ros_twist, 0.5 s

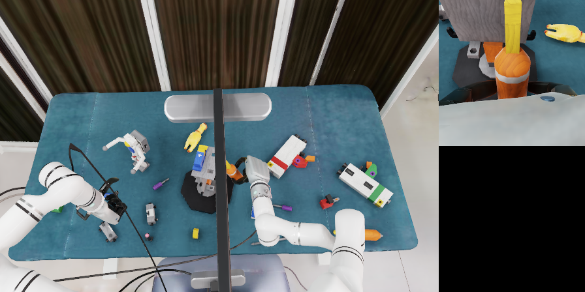R 477 -78 114, 25 74 -63, 96 -28 5, 36, tips -10 96 123, -26 125 149, -24 69 86, -40 74 74, -55 78 62. L 391 288 256, 88 -25 -41, -38 18 -91, 48, tips -12 89 128, 3 131 152, 10 72 83, 28 75 80, 45 79 71. Camera -43 0 1238, 49 -2 -87, -6 -100 -1

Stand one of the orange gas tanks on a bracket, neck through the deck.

right_twist: {linear: {x: 0.007, y: 0.042, z: 0.008}, angular: {x: 0.18, y: -0.01, z: 0.00}}
right_gripper: {position: 0.000}
right_thumb: {thumb_x: 0.000, thumb_y: 0.000, thumb_z: 0.000}
right_index: {index_x: 0.000, index_y: 0.000, index_z: 0.000}
right_middle: {middle_x: 0.000, middle_y: 0.000, middle_z: 0.000}
right_ring: {ring_x: 0.000, ring_y: 0.000, ring_z: 0.000}
right_little: {little_x: 0.000, little_y: 0.000, little_z: 0.000}
left_twist: {linear: {x: 0.000, y: 0.000, z: 0.000}, angular: {x: 0.00, y: 0.00, z: 0.00}}
left_gripper: {position: 0.054}
left_thumb: {thumb_x: 0.000, thumb_y: 0.000, thumb_z: 0.000}
left_index: {index_x: 0.000, index_y: 0.000, index_z: 0.000}
left_middle: {middle_x: 0.000, middle_y: 0.000, middle_z: 0.000}
left_ring: {ring_x: 0.000, ring_y: 0.000, ring_z: 0.000}
left_little: {little_x: 0.000, little_y: 0.000, little_z: 0.000}
